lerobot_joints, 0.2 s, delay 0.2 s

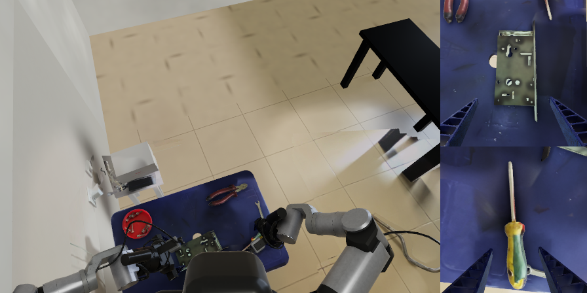R joints -83 -64 114 -105 -80 27 -154, 316 -188 43, 0 30 -95, 79 58 18, 65. L joints -16 79 -51 -133 46 34 89, 247 148 106, 27 -53 -81, -90 -45 0, 103. Camera 50 -15 1295, 49 -1 -87, -3 -100 0
{"right_j1.pos": -82.8, "right_j2.pos": -64.0, "right_j3.pos": 114.0, "right_j4.pos": -105.2, "right_j5.pos": -80.3, "right_j6.pos": 26.9, "right_j7.pos": -154.3, "right_grip.pos": 63, "left_j1.pos": -16.4, "left_j2.pos": 78.8, "left_j3.pos": -51.3, "left_j4.pos": -133.1, "left_j5.pos": 46.1, "left_j6.pos": 33.7, "left_j7.pos": 88.5, "left_grip.pos": 99}

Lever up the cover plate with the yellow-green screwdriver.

{"right_j1.pos": -82.1, "right_j2.pos": -62.4, "right_j3.pos": 114.4, "right_j4.pos": -103.1, "right_j5.pos": -79.7, "right_j6.pos": 26.1, "right_j7.pos": -154.4, "right_grip.pos": 62, "left_j1.pos": -16.4, "left_j2.pos": 78.8, "left_j3.pos": -51.3, "left_j4.pos": -133.1, "left_j5.pos": 46.1, "left_j6.pos": 33.7, "left_j7.pos": 88.5, "left_grip.pos": 100}
